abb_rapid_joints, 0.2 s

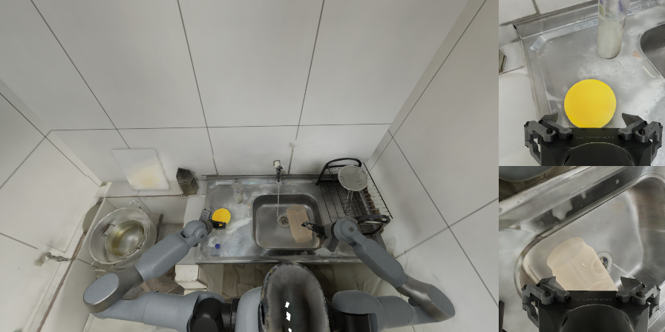R joints -46 20 5 128 -25 17 -70, 401 -221 62, 37 31 -88, 39 80 45, 102. L joints 119 6 -67 -125 -104 38 -28, 471 284 68, 58 -15 -80, -35 -94 -7, 102. Camera -55 77 1184, 63 2 -77, 0 -100 -2
T_ROB_R: MoveAbsJ [-45.6,20.3,5.5,128.1,-25.2,17.4,-70.4], vmax, fine, tool0;
T_ROB_R: g_MoveTo 101.8;
T_ROB_L: MoveAbsJ [119.2,5.7,-67.1,-124.6,-104.0,37.9,-28.0], vmax, fine, tool0;
T_ROB_L: g_MoveTo 101.8;

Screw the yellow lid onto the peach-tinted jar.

T_ROB_R: MoveAbsJ [-40.9,23.8,1.4,127.5,-27.6,24.1,-76.4], vmax, fine, tool0;
T_ROB_L: MoveAbsJ [119.4,9.4,-67.7,-123.5,-111.1,36.9,-32.1], vmax, fine, tool0;
